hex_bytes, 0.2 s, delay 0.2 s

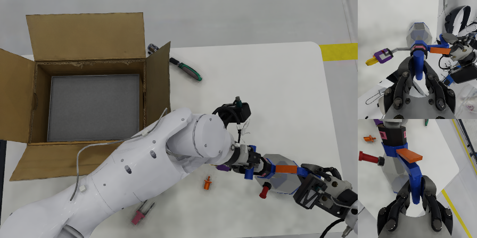R 307 816 74, -49 61 62, 49 -39 78, 17. L 173 776 89, 62 78 -10, 77 -63 -12, 19. Camera 970, 0 97 25, 100 0 0

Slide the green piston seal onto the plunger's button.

7ED8067FD7FD7F47FCFFF8058007FA800800800FFF
